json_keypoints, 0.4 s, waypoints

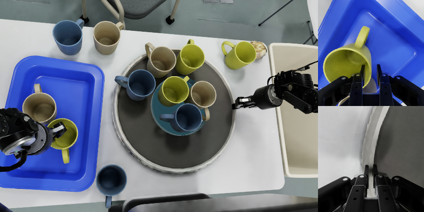R 352 -299 38, -2 24 -97, -5 97 25, 9. L 207 335 100, 3 -5 -100, -54 84 -6, 25. Camera 149 207 874, 21 -24 -95, 0 -97 24
{"right": {"points": [354.3, -328.2, 154.5, 353.1, -313.0, 34.5, 351.6, -284.5, 41.7]}, "left": {"points": [203.1, 340.8, 220.2, 195.0, 353.6, 99.1, 219.4, 316.0, 101.8]}}

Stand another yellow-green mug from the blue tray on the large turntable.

{"right": {"points": [353.6, -327.0, 154.3, 353.0, -311.3, 34.5, 351.7, -284.4, 41.2]}, "left": {"points": [201.4, 339.4, 214.2, 199.8, 341.1, 93.8, 210.6, 324.4, 95.1]}}
